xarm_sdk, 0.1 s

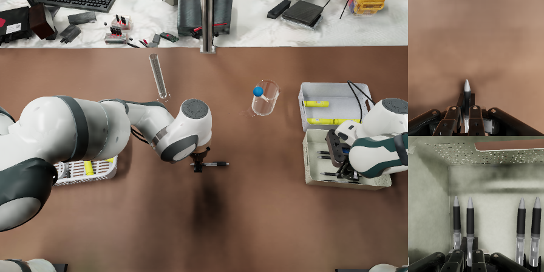R 356 -459 28, -14 1 -99, 99 -7 -14, 9. L 396 40 14, -1 0 -100, 100 2 -1, 10. Camera 8 -1 937, 48 2 -88, 2 -100 -2
right.set_servo_cartesian([356.0, -458.7, 28.3, -172.1, 0.0, 85.9])
right.set_gripper_position(90)
left.set_servo_cartesian([396.5, 39.8, 14.5, -179.6, -0.1, 91.0])
left.set_gripper_position(92)

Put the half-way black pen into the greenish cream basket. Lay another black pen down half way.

right.set_servo_cartesian([357.3, -458.0, 27.2, -172.3, 0.0, 85.7])
right.set_gripper_position(1)
left.set_servo_cartesian([397.7, 39.8, 13.3, -180.0, -0.4, 91.1])
left.set_gripper_position(0)
